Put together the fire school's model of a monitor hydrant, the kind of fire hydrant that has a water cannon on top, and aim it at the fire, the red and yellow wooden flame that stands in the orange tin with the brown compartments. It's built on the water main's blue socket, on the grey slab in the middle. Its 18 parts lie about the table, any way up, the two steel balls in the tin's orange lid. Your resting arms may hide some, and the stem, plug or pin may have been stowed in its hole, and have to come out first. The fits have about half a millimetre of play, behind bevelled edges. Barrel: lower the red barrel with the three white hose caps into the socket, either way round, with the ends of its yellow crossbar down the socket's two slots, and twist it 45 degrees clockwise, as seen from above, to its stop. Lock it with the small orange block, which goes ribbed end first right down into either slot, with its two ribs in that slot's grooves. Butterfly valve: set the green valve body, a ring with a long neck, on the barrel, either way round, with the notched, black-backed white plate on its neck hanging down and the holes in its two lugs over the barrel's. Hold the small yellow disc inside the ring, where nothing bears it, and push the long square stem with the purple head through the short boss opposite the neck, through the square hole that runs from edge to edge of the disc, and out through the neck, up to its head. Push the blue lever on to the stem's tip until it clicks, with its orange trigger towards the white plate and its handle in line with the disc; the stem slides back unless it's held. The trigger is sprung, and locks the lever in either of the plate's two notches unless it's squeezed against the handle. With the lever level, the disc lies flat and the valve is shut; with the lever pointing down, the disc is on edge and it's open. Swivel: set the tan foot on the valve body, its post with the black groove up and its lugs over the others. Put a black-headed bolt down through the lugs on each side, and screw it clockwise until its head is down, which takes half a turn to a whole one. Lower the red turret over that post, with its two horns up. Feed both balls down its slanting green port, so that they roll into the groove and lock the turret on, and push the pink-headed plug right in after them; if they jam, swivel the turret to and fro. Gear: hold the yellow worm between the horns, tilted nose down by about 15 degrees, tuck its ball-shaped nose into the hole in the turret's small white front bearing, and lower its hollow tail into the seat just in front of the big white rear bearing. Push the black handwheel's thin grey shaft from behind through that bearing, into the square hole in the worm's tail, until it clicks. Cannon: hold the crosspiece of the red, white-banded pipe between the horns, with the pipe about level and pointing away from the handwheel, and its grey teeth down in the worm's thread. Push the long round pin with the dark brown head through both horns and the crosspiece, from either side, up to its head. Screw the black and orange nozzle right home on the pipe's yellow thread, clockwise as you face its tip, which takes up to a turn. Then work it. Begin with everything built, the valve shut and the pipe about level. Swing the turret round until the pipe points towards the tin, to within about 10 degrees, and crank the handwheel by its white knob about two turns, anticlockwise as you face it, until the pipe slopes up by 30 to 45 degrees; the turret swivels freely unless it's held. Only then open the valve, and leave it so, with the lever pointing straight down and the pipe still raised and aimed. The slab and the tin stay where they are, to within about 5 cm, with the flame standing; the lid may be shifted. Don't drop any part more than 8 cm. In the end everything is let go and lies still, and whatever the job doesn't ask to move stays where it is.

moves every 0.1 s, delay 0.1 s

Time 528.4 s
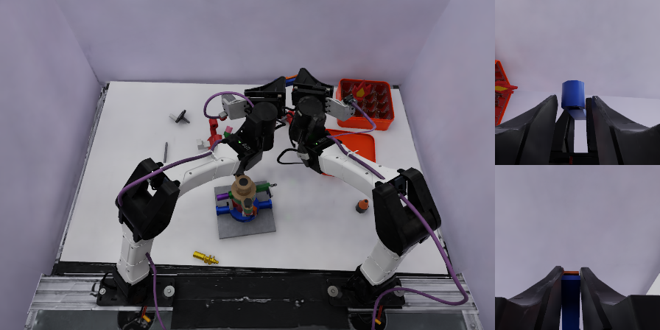C559 R540663418529494596518598501015 L522664413508502600490401503034

R504498498 L493499503500497500500
R504498498 L493499503500497500500
R505498498 L490499495500497500500
R504499498 L488500488
R503499498 L487499483
R503497498 L488491484
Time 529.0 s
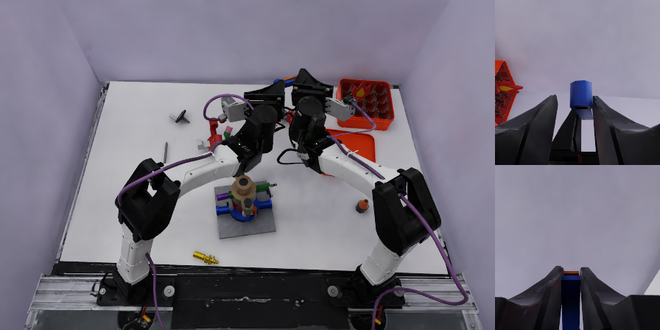C559 R540663418529494596520598500015 L521667412508503600491400504034

R503496499501501502490 L489488484
R502496499 L491489485
R501497499 L492489485
R500497499 L492489485
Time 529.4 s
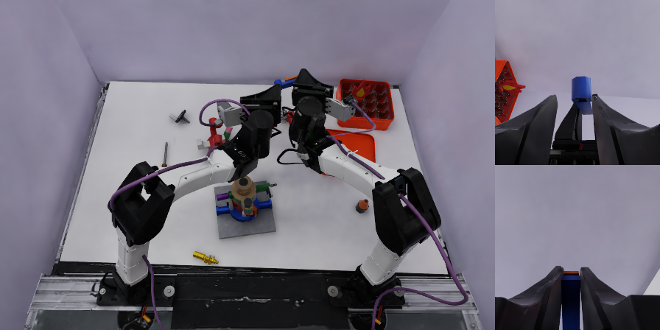C559 R541663418530494595520598500015 L518667408507504600492400505034

R500497499 L493487486
R500497499 L492485486502499498500
R500498499 L492482486503499497500
R500498499 L493482489503499497500
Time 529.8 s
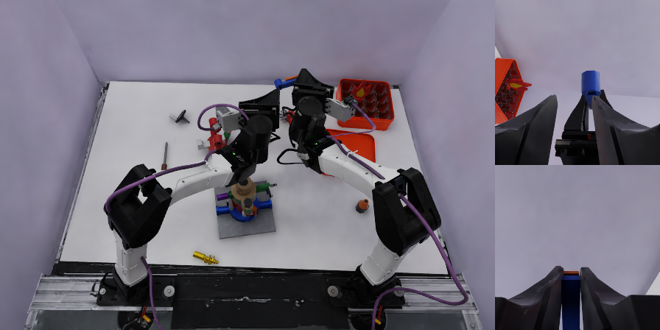C559 R541663418530494595519598500015 L518669406507505600493400506034

L494483491503499497500
L495484494503499497500
L495485495503499497500
R500502500 L495484495503499497500
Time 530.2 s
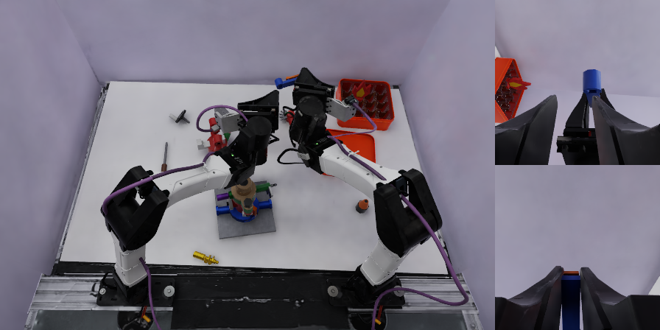C559 R541662418531494595518598501015 L517668404507505600493400506034

R500502500 L495484495503499497500
R500502500 L496485495503499497500
L498488496502499498500
L499495498
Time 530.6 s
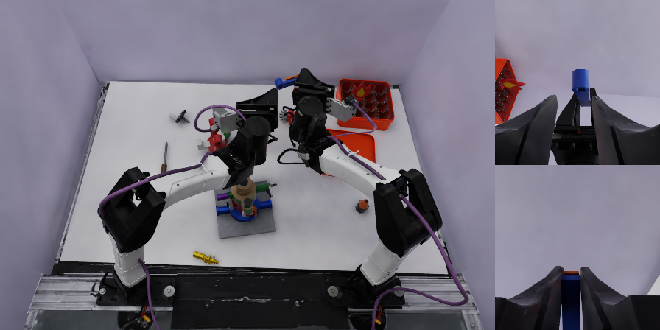C559 R541662418530494595518598500015 L516665403506503600490401503034

hold
L501503501
L501503501
L501503501
L501503501
L501503501
L501503501
L501503501
L501503501
L501503501
R501502502496497498490 L495504491499502504495
R502503504492494496490 L489505480499503507495
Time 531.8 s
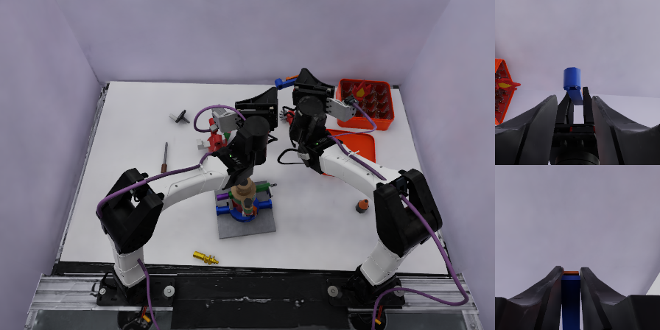C559 R541662418530494595519598500015 L516664403506502600490401503034

R502506502487491494490 L488507476499504512500
R499506499484488493490 L490500477501506514500
R494508493481486493490 L495496481502508515500
R491513489478484493490 L496502483501508518500
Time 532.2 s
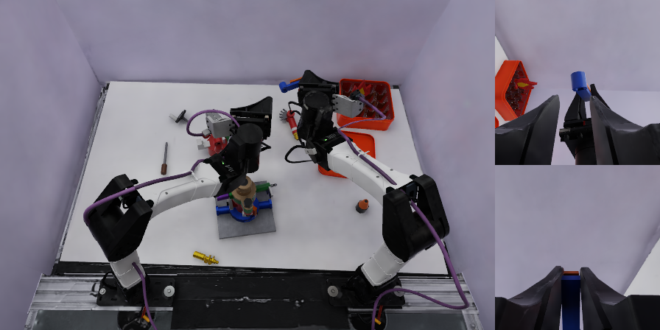C559 R544664417525504597525596490015 L512666397507504600501400504030

R491519485476484494490 L494507482500510522500
R491523482474485494490 L492508479500511525500
R491527479472485495490 L489508477501512527500
R491527477472486496490 L488507478502512527500
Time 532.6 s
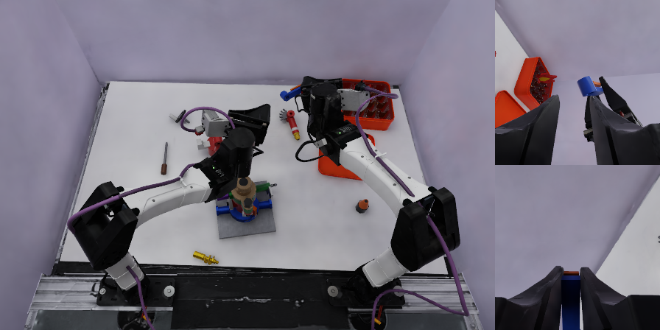C559 R543666414515519597532592477015 L511667393513506599518402504030

R492527474471487498490 L488509479502513528500
R494527472471488499490 L489512480502513528500
R494527471471489500490 L488514481503513529500
R494527470470489501490 L486514483503513529500
